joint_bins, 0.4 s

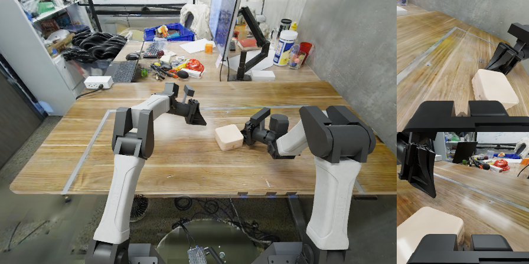R joints 0 125 55 50 -40 -12, 492 -144 11, 71 65 -26, 67 -74 -2, 0. L joints -10 152 129 -33 64 32, 534 11 40, 9 -93 -36, -92 -22 32, 0. Camera -74 30 620, 69 1 -72, -1 -100 -2

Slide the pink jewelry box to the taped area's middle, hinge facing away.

162 120 109 146 175 143 0 128 128 129 127 128 128 0
